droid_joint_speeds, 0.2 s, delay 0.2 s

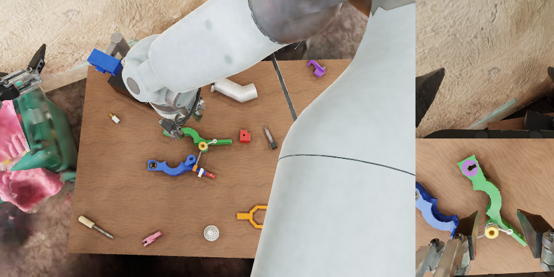R joints 29 76 -111 92 126 -33 23, 385 -67 169, 0 0 -100, 74 -67 0, 42. L joints 89 -69 -28 -122 -18 18 -4, 481 209 383, 95 -15 -28, -15 -99 -1, 101. Camera 147 -199 967, 26 11 -96, 3 -99 -11

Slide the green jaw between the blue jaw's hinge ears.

[-0.18, 0.04, -0.05, -0.18, -0.14, 0.09, -0.11, 0.73, 0.00, 0.00, 0.00, 0.00, 0.00, 0.00, 0.00, 0.00]
